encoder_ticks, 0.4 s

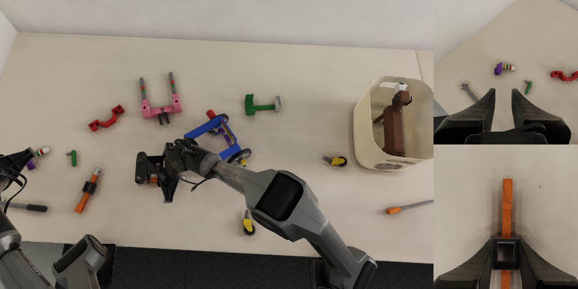R joints 58 133 -97 20 42 -50, 227 164 15, -3 35 -94, 100 9 0, 26. L joints 45 51 -45 -6 52 9, 170 460 251, 46 42 -78, 67 -74 -1, 18. Camera -3 0 878, 37 2 -93, 6 -100 0
2707,3560,941,2272,2527,1480,26,2560,2626,1532,1985,2635,2149,18

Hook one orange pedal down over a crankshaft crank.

2703,3528,918,2250,2573,1497,0,2449,2694,1532,2156,2373,2143,27
